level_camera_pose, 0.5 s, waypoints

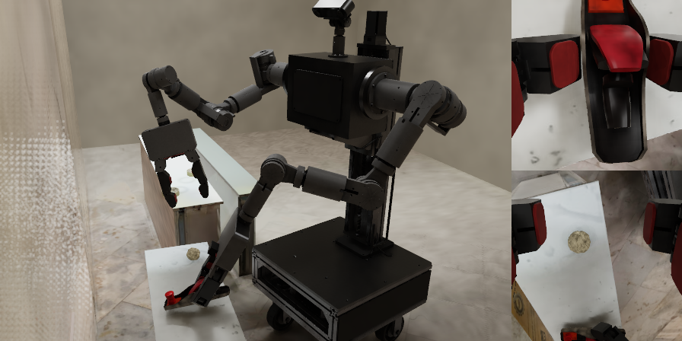R -251 675 1549, 28 95 -12, 96 -27 9, 106. L -172 809 1119, -48 88 0, 6 3 100, 37. Base. Camera 1357, 0 34 94, 100 0 0
R437669637528595488596473509106 L457702530452588500506503600037 B500500500

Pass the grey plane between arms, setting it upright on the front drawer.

R437669637528595489596473509106 L457706530452588500505503600026
